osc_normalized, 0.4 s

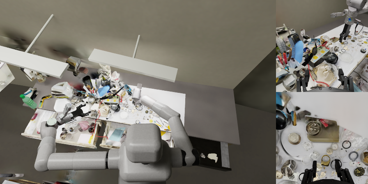R 508 28 41, 14 -3 -99, -21 -98 0, 43. L 406 428 204, 58 -75 -31, -79 -61 0, 68. Camera -112 37 1357, 50 -1 -87, -3 -100 0

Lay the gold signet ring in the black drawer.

[-0.003, -0.005, -0.009, 0.000, 0.002, -0.002, -0.25, 0.000, 0.000, 0.000, 0.000, 0.000, 0.000, -0.97]
